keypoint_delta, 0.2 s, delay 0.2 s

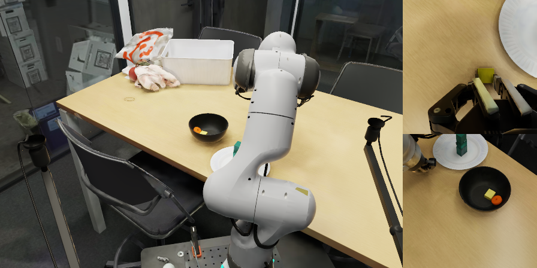R 268 821 1105, 6 91 -41, -99 -1 -15, 31. Camera 842, 0 57 82, 100 1 0

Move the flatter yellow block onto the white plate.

R500501497470500494532500503
